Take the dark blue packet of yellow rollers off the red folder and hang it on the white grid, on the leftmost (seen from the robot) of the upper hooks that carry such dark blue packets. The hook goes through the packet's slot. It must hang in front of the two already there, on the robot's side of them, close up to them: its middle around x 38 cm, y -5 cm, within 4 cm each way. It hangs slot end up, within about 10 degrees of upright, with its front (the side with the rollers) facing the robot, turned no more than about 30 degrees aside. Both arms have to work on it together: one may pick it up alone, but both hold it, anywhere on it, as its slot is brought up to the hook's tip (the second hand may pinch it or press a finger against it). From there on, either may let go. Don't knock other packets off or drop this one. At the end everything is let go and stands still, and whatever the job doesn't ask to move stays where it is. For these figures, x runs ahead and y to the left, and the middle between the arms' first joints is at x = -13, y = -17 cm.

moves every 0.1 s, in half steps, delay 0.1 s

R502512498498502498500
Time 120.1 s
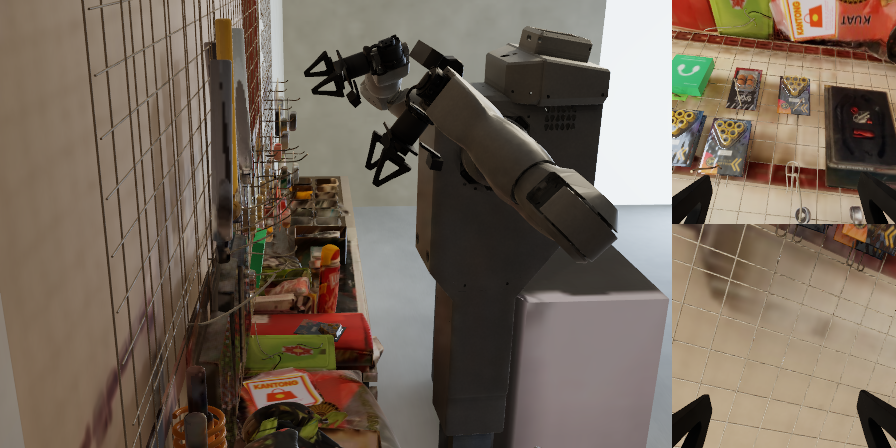C521 R477592752406532488522529407090e524620857 L514620640442581499511507401089e590617550

R504518496498504496500 L500500500500502502500
R509548491497508488500 L498500504502508504500
R514570483494510483500e485488492 L495500506505510507500
R519590476492510479500e479488488 L496500504505510509493
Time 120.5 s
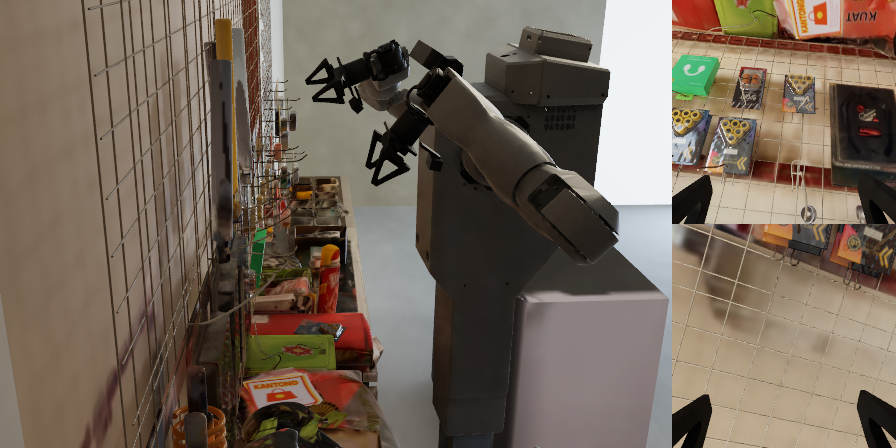C521 R478603751409541492520526406090e522621855 L513619640440580503506509401089e592620550

R523596478490514479500 L496500504505512509493
R521596478492516479500 L495502506507512507492
R517600472493512477500e472466481 L496502504507512507500
R517602476493516477500e470460479 L495500506507512509494
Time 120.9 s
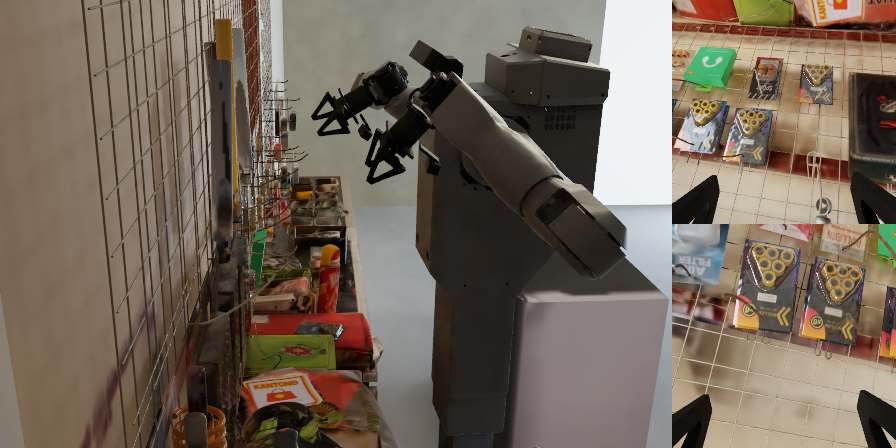C521 R482621747416554497516519403090e518620853 L512619642436576511497513401079e595625551

R519614474491520477500e461466471 L495500506507512509500
R519628472491518473500e452482464 L495502506505514507494
R520626468493516475500e444498457 L495502506505514507500
R516620468493516475500e444514457 L495500506507512509493
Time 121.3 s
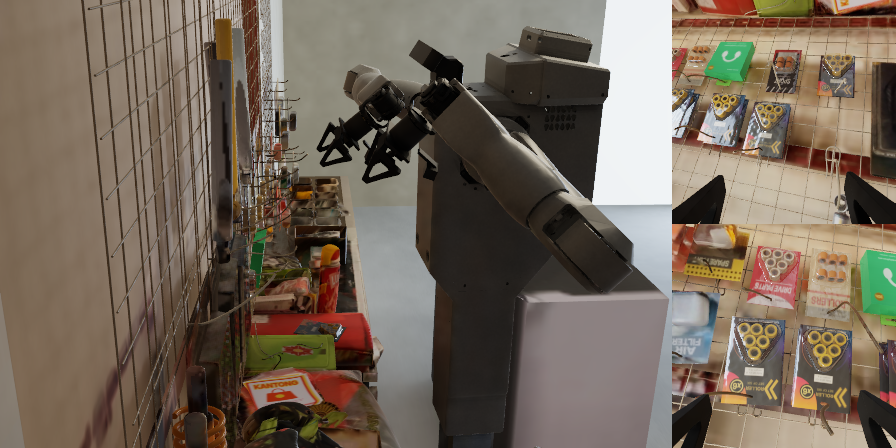C521 R485642744426567503507513401090e513617849 L511619643434572522487517402072e599632552

R512606469493514477500 L496498504507512509495
R505600472492512479500 L496498504507512509494
R509610475495512477500 L494498503507512509500
R511614475495514477500 L494498503507512509494
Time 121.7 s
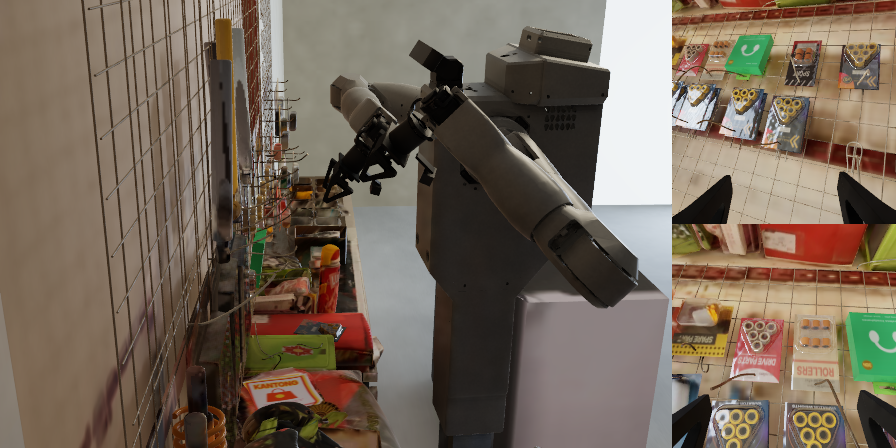C521 R488668739440580507497507400090e504625841 L510619645432566533474521406062e602640553

R509610473495514477500 L494498503507512509495
R509612471495512477500 L494498503507512509493e517526508
R507612475494512479500 L494496503507512509500e517522508
R507612475494512479500 L494502501505510507494
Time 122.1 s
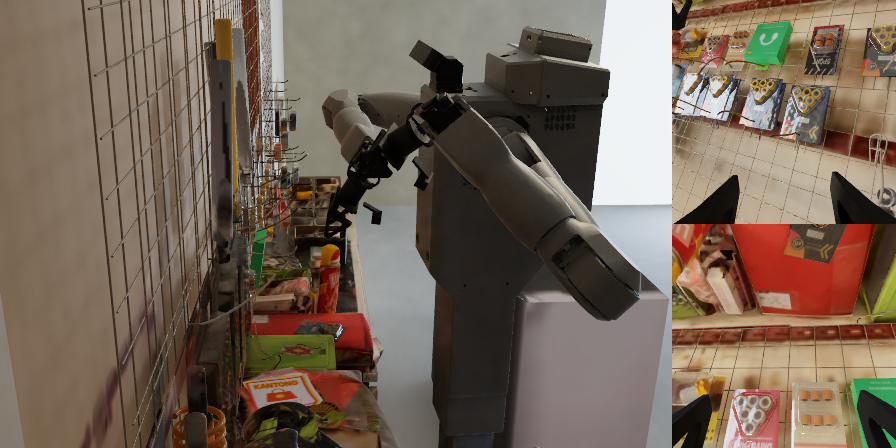C521 R490690734453588509489504401090e501636836 L509618647432559543464523410053e605645555

R505612474494512479500e504586478 L496504504505512507500
R503612474494512479500e512592479 L495500506507512507494
R505624472493514477500e517598478 L491506505507516507500e548482505
R507640471495516473500e519598474 L491512505507516505494e540490506
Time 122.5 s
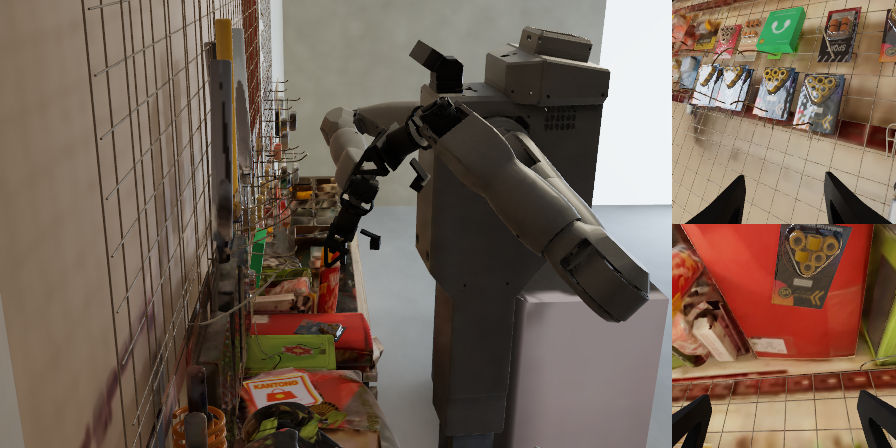C521 R490708730465593508482502402090e501649833 L508617648432554550456525414046e610646556

R508644469495516473500e520598470 L491510505507516507500e531502508
R508636469495514475500e521590470 L492510503507514505494
R505626472495514477500e523582472 L494504501507510505500
R506600479496510481500 L496500502506508505500
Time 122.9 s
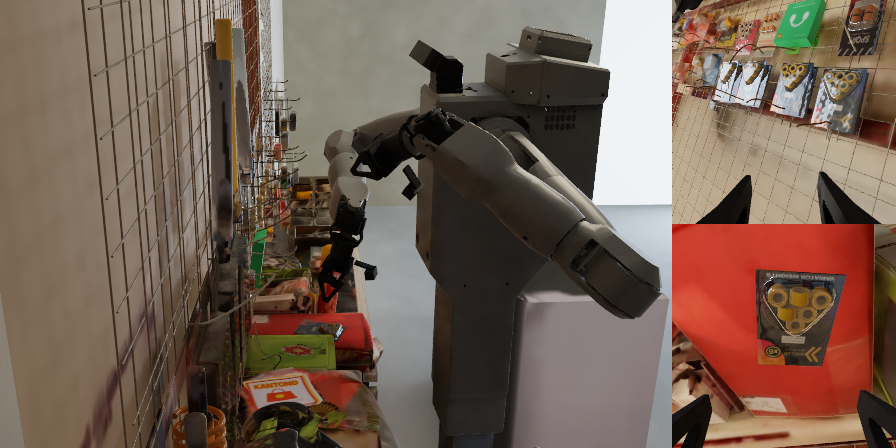C521 R490732725480598507474501404090e505663829 L507618649436548560445527421038e614647557

R506574485497506488500 L496498500503506506500
R499538488499504494500 L496498500502504504500
R493522489e513530489
R495508493e513524495
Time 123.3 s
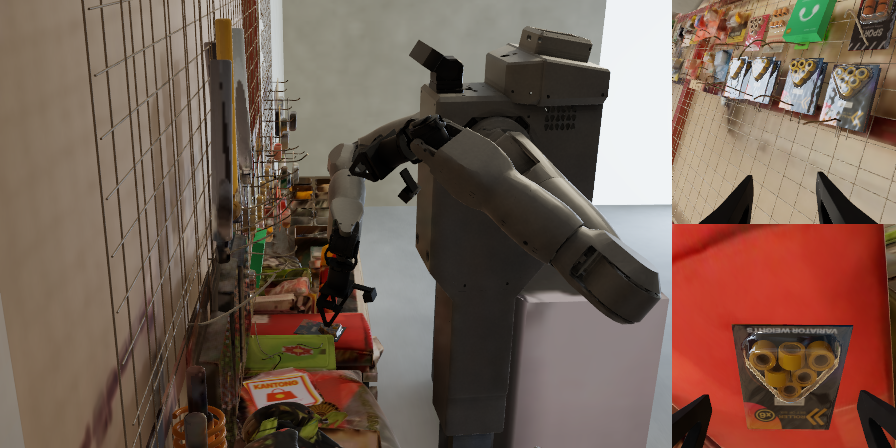C521 R491743723486599506471502404090e507670826 L506618649437545563442527423038e614649558

R504508496
R508506501
hold
R496498500
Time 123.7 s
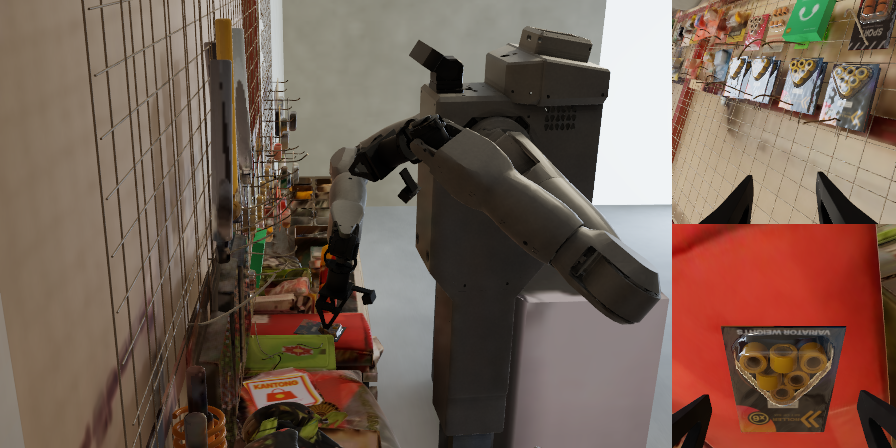C521 R492744722486599506471501404090e508672826 L506617649437545563442527423038e614649558

R496498500
R496498500
hold
hold
hold
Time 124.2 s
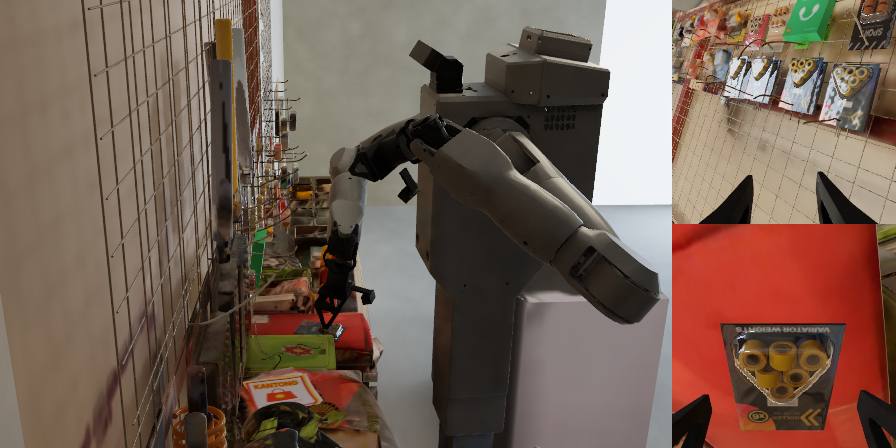C521 R491744722486599506471501404090e508673825 L506617649437545563442527423038e614649558

hold
R496508502497502492494
R492516503496502485494
R487532505495504487488
R491546507497504488491
R499538506499502492495
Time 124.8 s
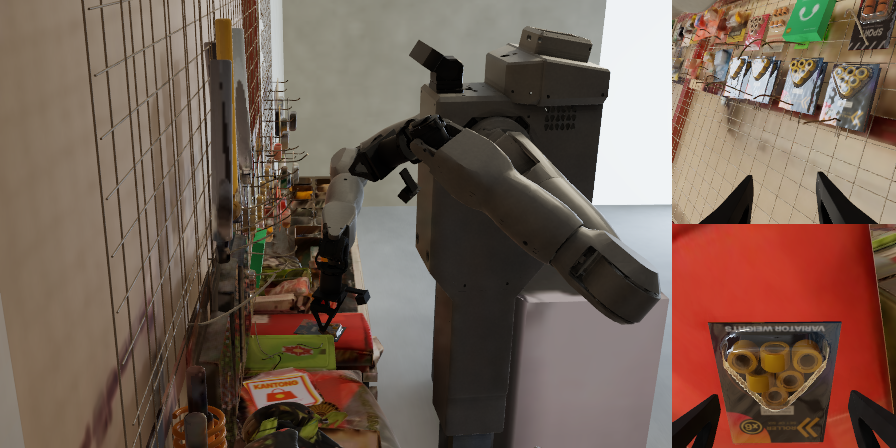C521 R489748722495600503469501405074e509673825 L506617649437545563442527423038e614649558

R502526504
R502510500500500500460e512514499
R502504500500500500460e510512501
R506504501500500498460
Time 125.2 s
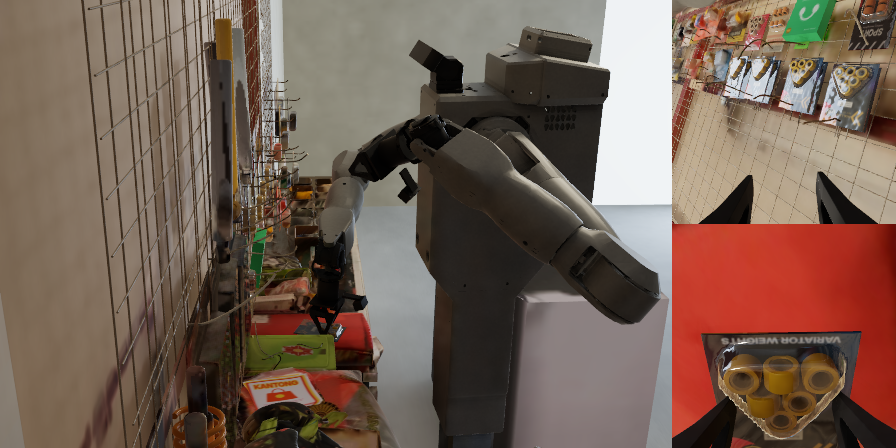C521 R489751723496600503468502405042e510675826 L506617649437545563442527423038e614649558

R506504501500498500460
R502502500500498500460
R502502500500500500460
hold
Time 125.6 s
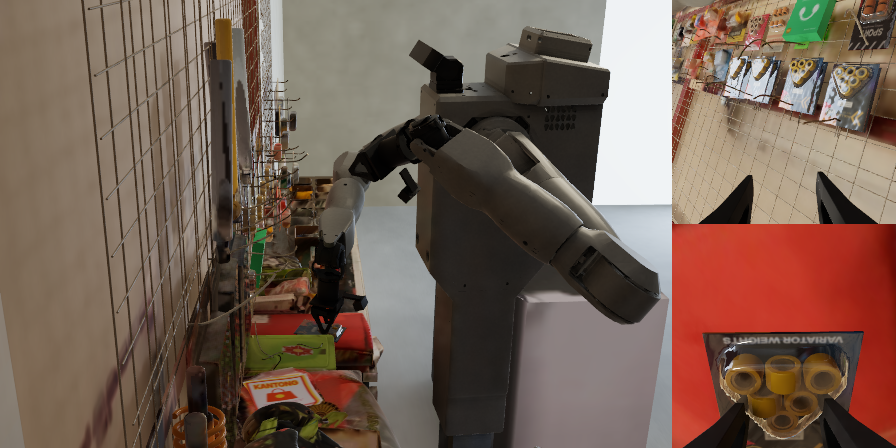C521 R489751723496600503469502405042e511676826 L506617649437545563442527423038e614649558

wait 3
R504490500500498502490
R506478499
R513448491497494508490
R510420485496492514490
R507394473494488521490
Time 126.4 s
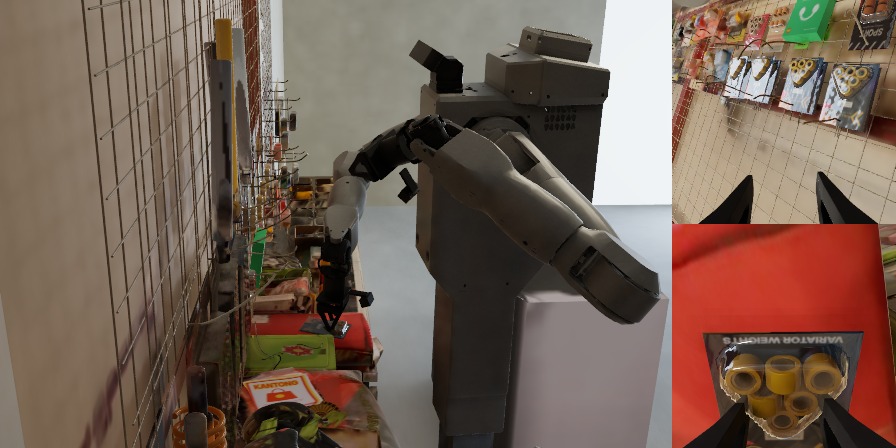C521 R493744721493600502474500404042e510674826 L506617649437545563442527423038e614649558

R504386462493486523490
R504386446493484525490
R501390438493482527490
R502390426491480527490 Le506490499
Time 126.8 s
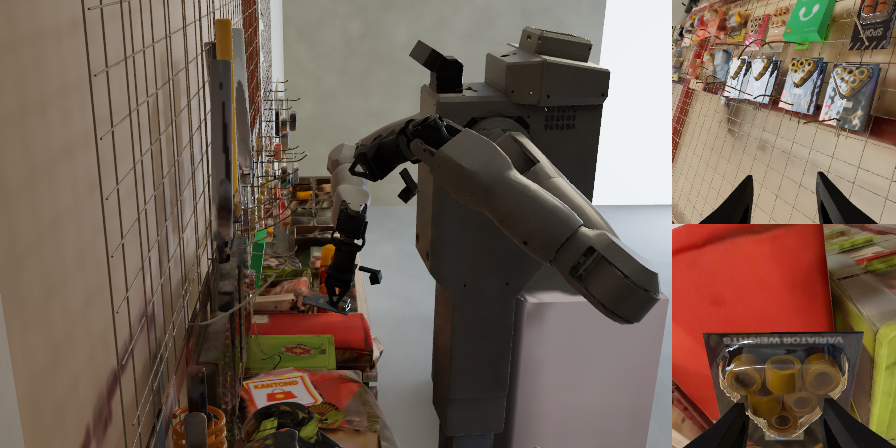C521 R494723714476597498484494401042e504669823 L506617649437545563442527423038e615649558

R504390426491480527490 Le506490499
R502390430491480529490e431450438
R502390432490478531490e427436435
R495382437492476535490e431428438
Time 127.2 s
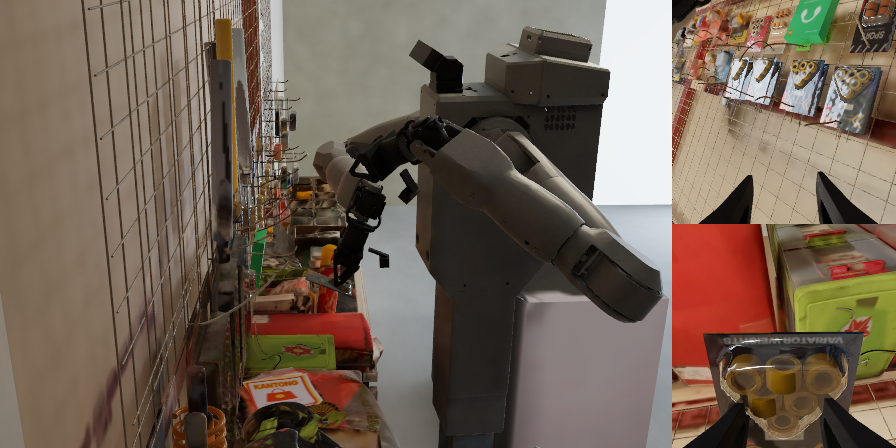C521 R496705701461592489499488401042e493663812 L506618649437545563442528423038e615648558

R495378437490476539490e438430441
R494386443490476537490
R497402455492476533490
R496408463492476533490
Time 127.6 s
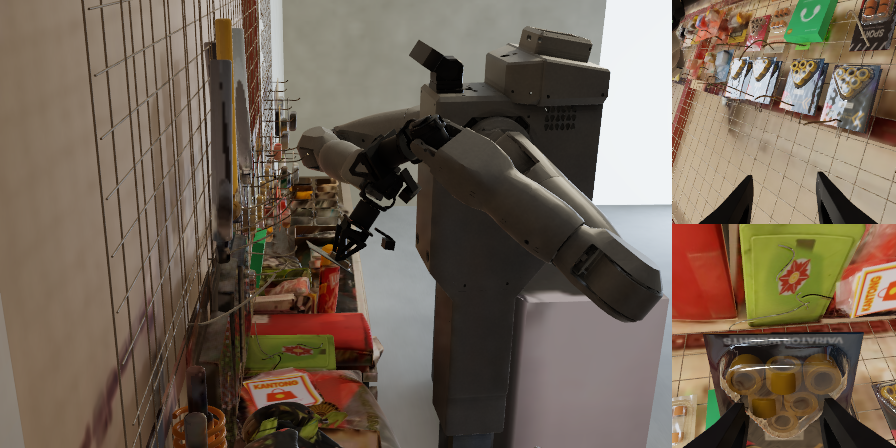C521 R495683690443578475519484403042e483651803 L506618649437545563442527423038e615648558

R496410467492478533490e472430479
R495410469492478533490e474426483 L498500504502502502500
R489406469492476535490 L495500506
R493408469492476535490 L493504509504506502500
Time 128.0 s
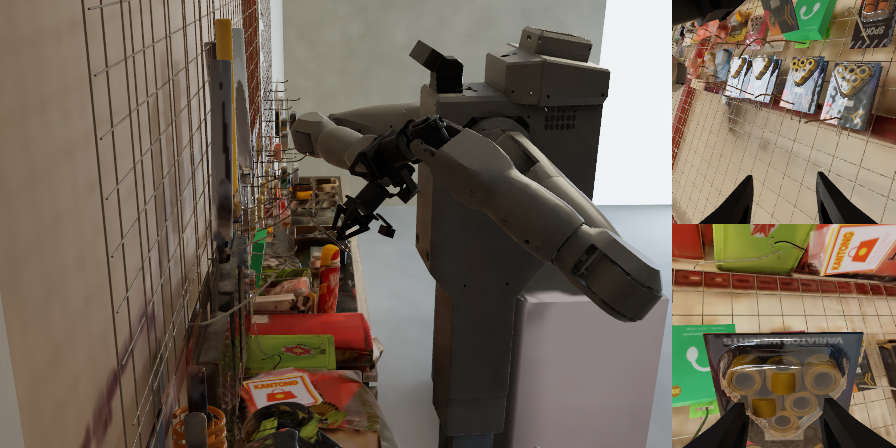C521 R494667685432563463537486408042e479640800 L506618650437544564441526423038e615648558

R493416475492478533490 L490506515504508504500
R495416475490478533490 L486508517503510506500
R494418479492478531490 L486504519505512507500
R492424485493480529490 L484506520505512507495
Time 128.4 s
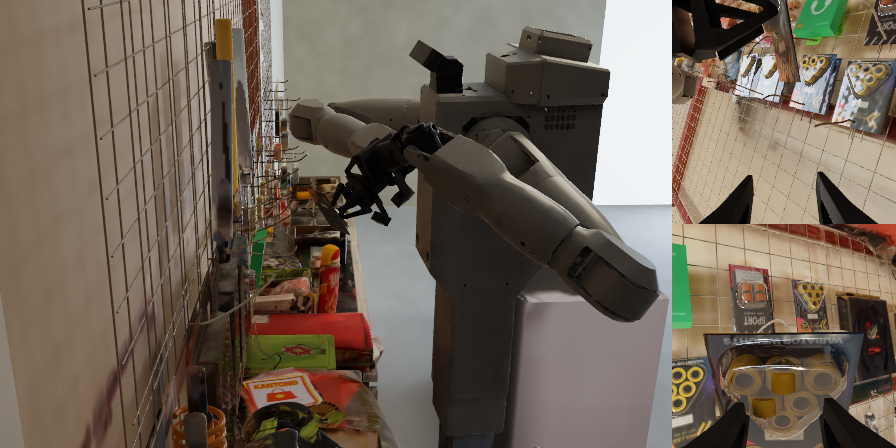C521 R494652679428545448555492417042e478632801 L504620653440540570435527429038e613647557

R489426487493482529490e509482527 L484506520505510507495
R491440491493488525490e509496523 L486506519505510507500
R495456493494490517490 L486504517505510507500
R498476496499492510490 L489504509504506504500
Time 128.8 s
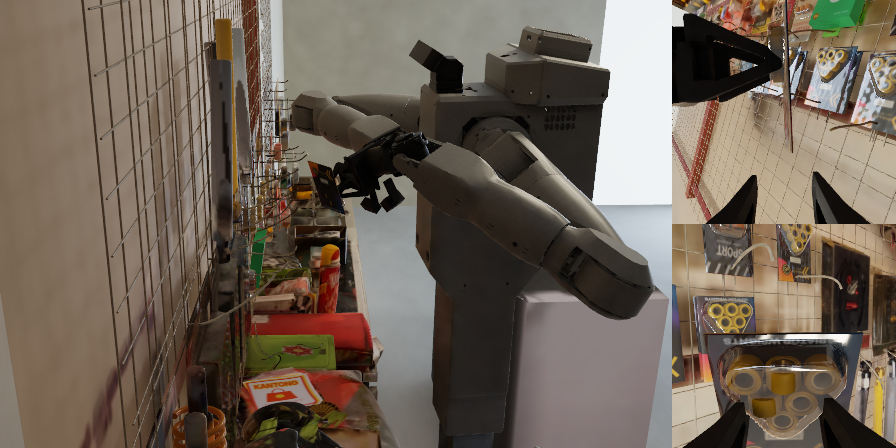C521 R492640676428530438564498424042e478627804 L501621657444534575428526435033e611646556

R496480500499496508490 L493502505
R496484500497498506490e503510506
R498490500e504514504
hold
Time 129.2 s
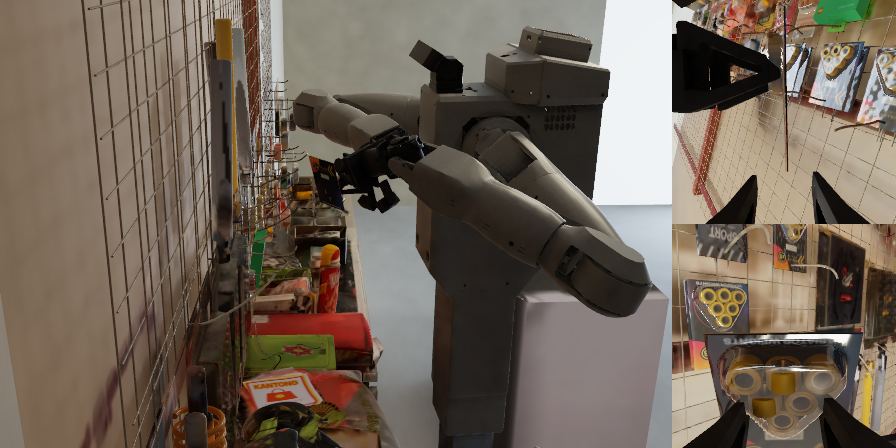C521 R491637676428527436566500425042e479627806 L500621658444533576427526436033e610645556

hold
hold
hold
hold
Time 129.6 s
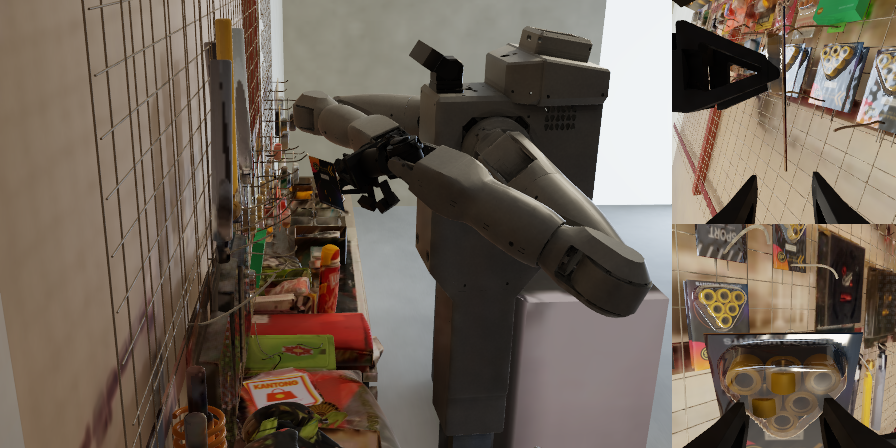C521 R492638676428528437566500425042e479628806 L500621658444533576428526436033e610645556

hold
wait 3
L490510513
L481520526502500498500
L473526539500500498493
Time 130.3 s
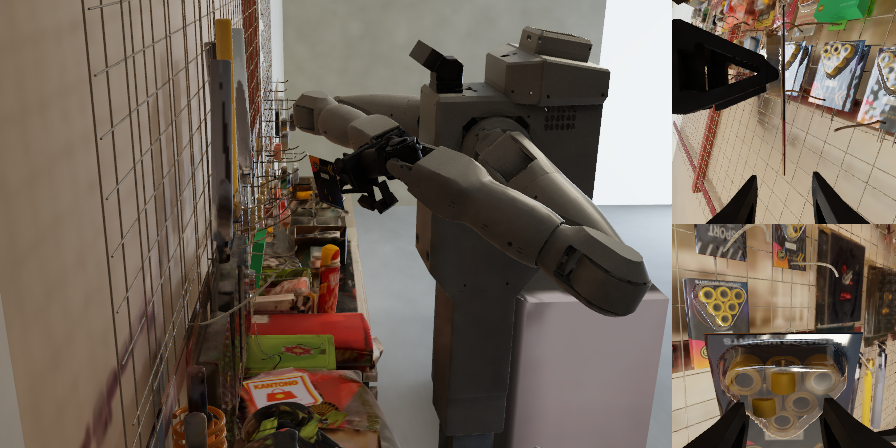C521 R491638676428527436566500425042e479628806 L498622660444532577428527436033e607642555

L471526547500500500493
L480520538498502500494e453464487
L491514527e467480492
L495496509500500502475
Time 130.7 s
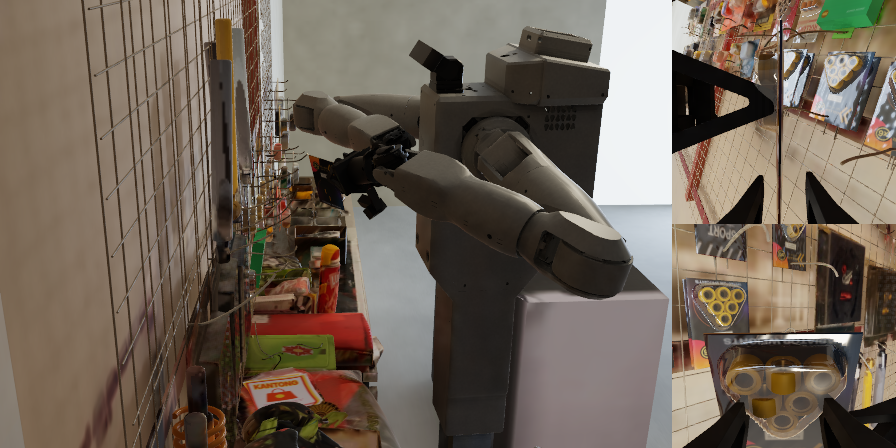C521 R491638676428527436566500425042e479628806 L493628667445533577428529436024e600636552

L498488502500500504476
L500494500500500502490
hold
hold
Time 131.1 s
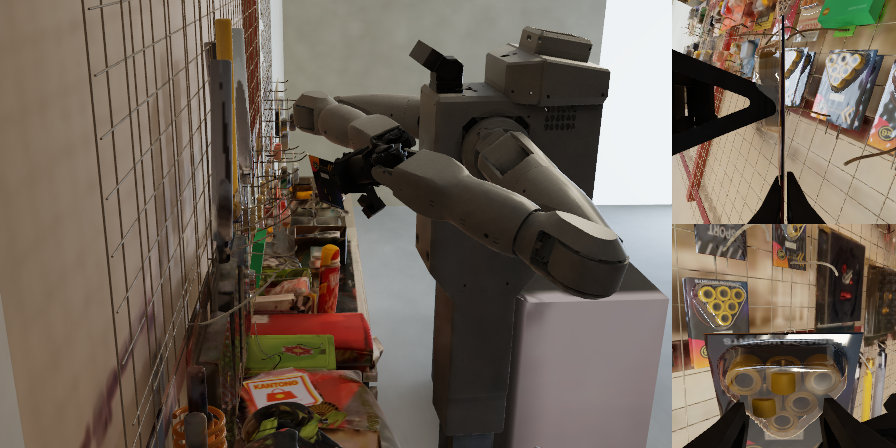C521 R491638676428527436566500425042e479628806 L493627668444532577428527436003e598634552

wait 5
R489498505500504500490 L487498505500504500497
R477498507500508500490 L473496507500510500497
R464504500500516500490 L456502499500516500497
R458512493500520500490 L449512490498518500497
R459516489500520500490e488526460 L451516486498518500497
